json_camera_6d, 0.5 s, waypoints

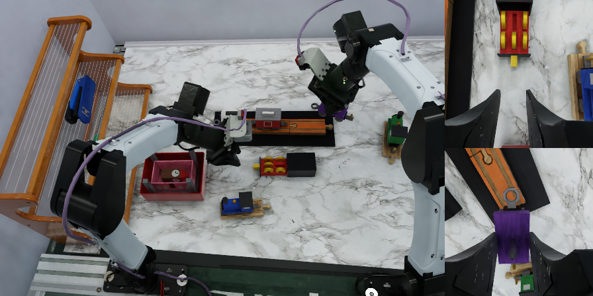R 280 -105 904, -24 34 91, 49 -77 41, 38. L 39 22 905, 84 29 45, -3 86 -50, 30. Camera 865, -12 -50 -86
{"right": {"position": [0.280, -0.105, 0.904], "rotation": [-0.839, -0.544, -0.023, 0.487, -0.769, 0.413], "gripper": 0.038}, "left": {"position": [0.039, 0.022, 0.905], "rotation": [0.540, -0.411, -0.734, -0.030, 0.863, -0.505], "gripper": 0.030}}

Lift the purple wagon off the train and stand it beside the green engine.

{"right": {"position": [0.357, -0.112, 0.933], "rotation": [-0.242, -0.964, 0.108, 0.969, -0.245, -0.015], "gripper": 0.000}, "left": {"position": [0.039, 0.022, 0.905], "rotation": [0.540, -0.412, -0.734, -0.029, 0.862, -0.506], "gripper": 0.030}}
